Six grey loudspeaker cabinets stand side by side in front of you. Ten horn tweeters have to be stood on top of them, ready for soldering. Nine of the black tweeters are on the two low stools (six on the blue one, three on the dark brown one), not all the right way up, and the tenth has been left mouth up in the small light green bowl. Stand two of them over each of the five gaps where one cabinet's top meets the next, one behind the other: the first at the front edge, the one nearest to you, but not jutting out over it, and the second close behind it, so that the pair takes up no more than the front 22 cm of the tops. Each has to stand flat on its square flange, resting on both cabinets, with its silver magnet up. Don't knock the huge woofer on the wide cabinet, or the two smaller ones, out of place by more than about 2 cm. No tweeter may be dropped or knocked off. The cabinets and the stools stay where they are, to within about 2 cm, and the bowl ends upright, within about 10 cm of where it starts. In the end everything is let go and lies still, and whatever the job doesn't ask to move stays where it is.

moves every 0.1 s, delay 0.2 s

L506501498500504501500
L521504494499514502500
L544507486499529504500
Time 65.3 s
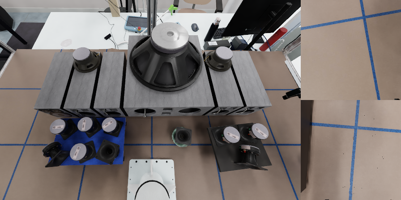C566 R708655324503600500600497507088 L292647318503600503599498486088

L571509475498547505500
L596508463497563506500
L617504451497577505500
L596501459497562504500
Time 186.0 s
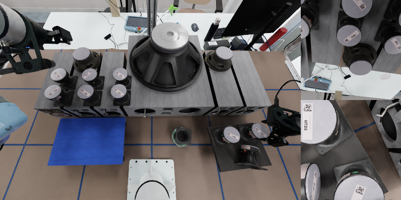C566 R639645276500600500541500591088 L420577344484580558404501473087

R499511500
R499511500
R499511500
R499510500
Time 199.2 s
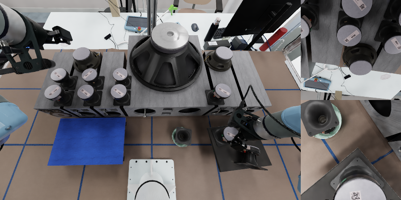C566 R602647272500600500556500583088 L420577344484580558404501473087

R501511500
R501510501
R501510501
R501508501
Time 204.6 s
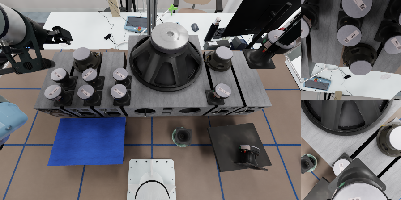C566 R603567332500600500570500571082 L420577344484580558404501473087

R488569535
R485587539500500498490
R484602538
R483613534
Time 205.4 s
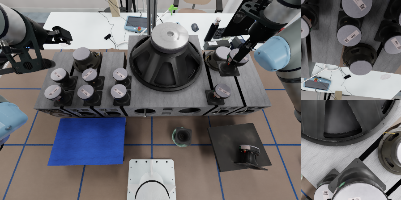C566 R597602346501600500570499571082 L420577344484580558404501473087

R494571500
R496547499
R498528499
R500515499
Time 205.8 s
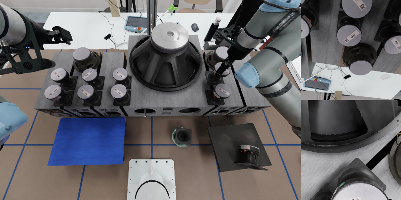C566 R594626348500600500570500571082 L420577344484580558404501473087

R500508499
R501505500
R501503500
hold
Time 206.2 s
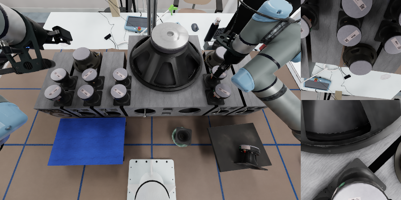C566 R594629348500600500570500571082 L420577344484580558404501473087

hold
hold
hold
hold
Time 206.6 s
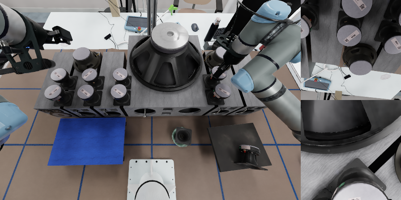C566 R594630348500600500570500571082 L420577344484580558404501473087

R500501501
R500504501
R499506501
R499507501
R499508501
R500507500
R500506500
R500505500
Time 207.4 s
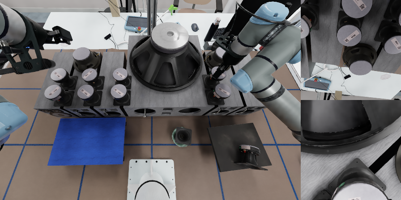C566 R594632349500600500570500571082 L420577344484580558404501473087

R500504500501500500514
R500503500501500500506
R500502500501500500507
R499501500500500500506
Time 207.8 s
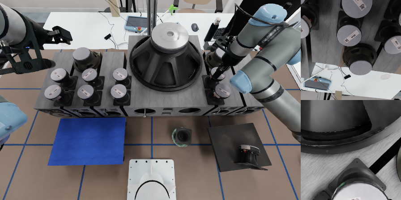C566 R594633349500600500570500571082 L420577344484580558404501473087

R500501499500500500506
hold
hold
hold
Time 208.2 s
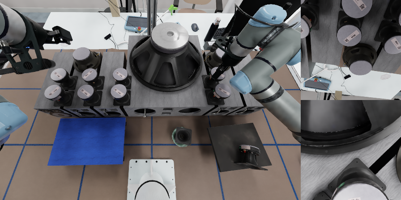C566 R594633349500600500570499571088 L420577344484580558404501473087

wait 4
R499477500
R500455500
R503443493499507496500
R506439486497514493500
R510441475496521489500
R513443467495525486500
R516445458495528485500
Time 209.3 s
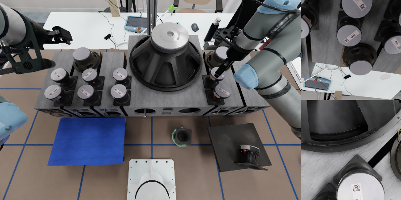C566 R594620346504600498575498566088 L420577344484580558404501473087

R518446452495529484500
R520446446495529484500
R522446442495529484500
R517459454496522487500
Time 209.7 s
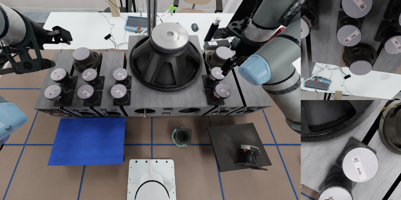C566 R598607336515599492587491548088 L420577344484580558404501473087

R513471468497515491500
R508483482499509495500
R504491491500505497500
R503495497
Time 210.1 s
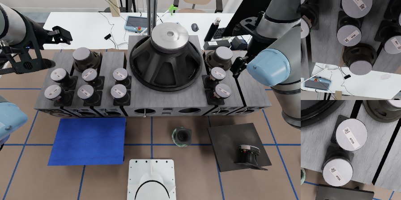C566 R601599326522596485593484533088 L420577344484580558404501473087

R502497499
hold
hold
hold
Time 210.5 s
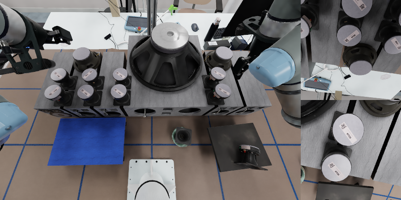C566 R602597324523596484594482530088 L420577344484580558404501473087

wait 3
R499505498
R501515492498503500500
R503530482497507499500
R506548468496512497500
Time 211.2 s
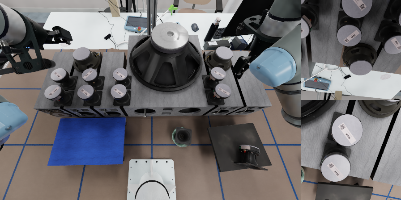C566 R602597324524596485594482530088 L420577344484580558404501473087

R509563454495517495500
R513576439494521493500
R518583426493524491500
R523585414493526489500
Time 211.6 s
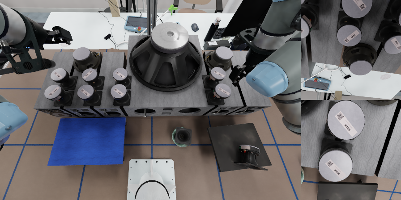C566 R603607318524595480596481522088 L420577344484580558404501473087

R527582404493527486500
R531575398493527485500
R534565396493526483500
R536554399494525483500
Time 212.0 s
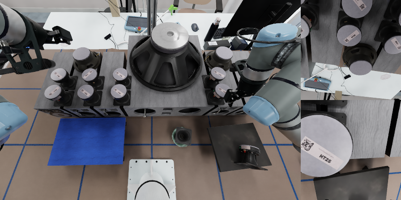C566 R608627299527591469596473503088 L420577344484580558404501473087

R536543406495523483500
R533532417496520484500
R529522431497516486500
R522514449498511490500
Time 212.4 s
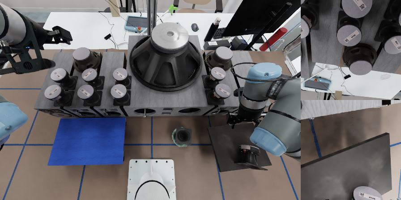C566 R616641275531586459590460485088 L420577344484580558404501473087

R514508467499507493500
R508504480499504496500
R504502489500502498500
R502501494
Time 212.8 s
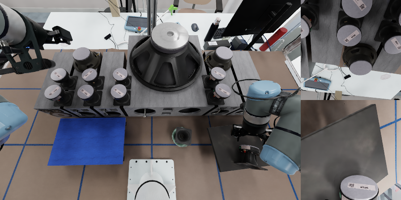C566 R622646261534581453584451476088 L420577344484580558404501473087

R501500496
R500500498
hold
hold
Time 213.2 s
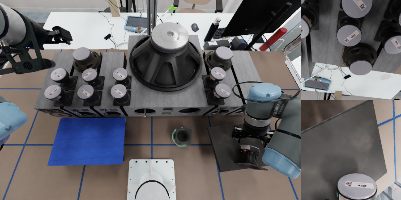C566 R622646260535581453583450475088 L420577344484580558404501473087

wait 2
R502505498
R504510495
R506515493
R507519491
R508521490
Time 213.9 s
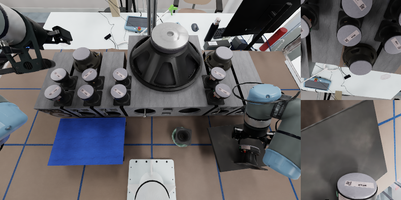C566 R622647259535581453583450476088 L420577344484580558404501473087

R507517493
R506515493
R506513494
R506512494
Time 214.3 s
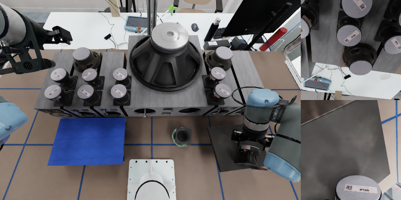C566 R624651257535581453583451476088 L420577344484580558404501473087

R506512494
R505512494
R505512494
R505511495
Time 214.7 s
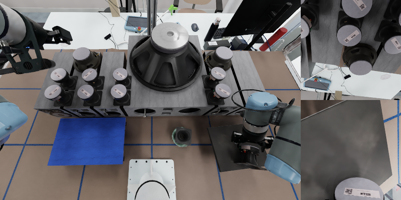C566 R625654255535581453583451476088 L420577344484580558404501473087

R505511495
R505510495
R505510495
R505509496
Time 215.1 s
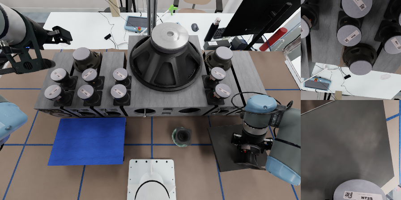C566 R626657254535581453583451476088 L420577344484580558404501473087

R504509496
R504508496
R504508497
R503506498
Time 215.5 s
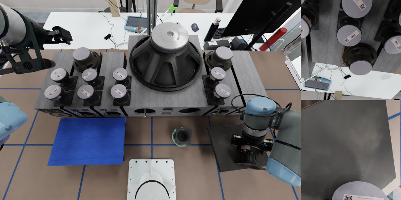C566 R627659253534581453583451476088 L420577344484580558404501473087

R502504498
R502503499500501500460
R501502500500501500460
R501502500499501500460
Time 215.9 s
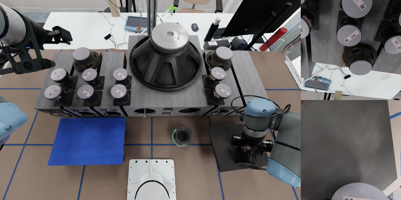C566 R628660252534581453583451475088 L420577344484580558404501473087

hold
R501501500500500500460
R501501500500500500460
R501501500500500500460
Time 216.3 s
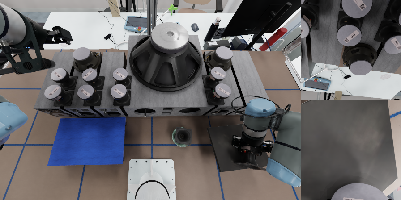C566 R628660252534581453583451475081 L420577344484580558404501473087

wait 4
R500485506
R500470511
R500455520
R499445526
R499440533508499499490
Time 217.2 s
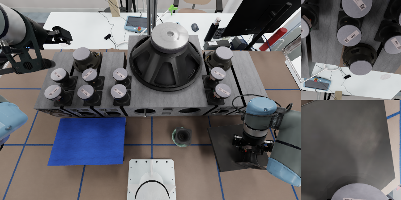C566 R628656253534581453583450475081 L420577344484580558404501473087

R500437537516497498490
R501436542524496496490
R501436545529495496490
R501436549531495495490
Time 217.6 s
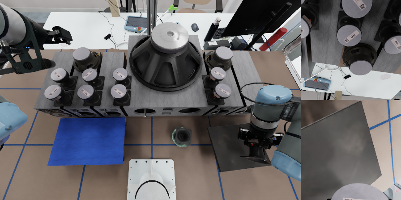C566 R628644260535583457583451473081 L420577344484580558404501473087

R501436551533495495490
R501435554533495495490
R501435556533495495490
R501434558534495495490
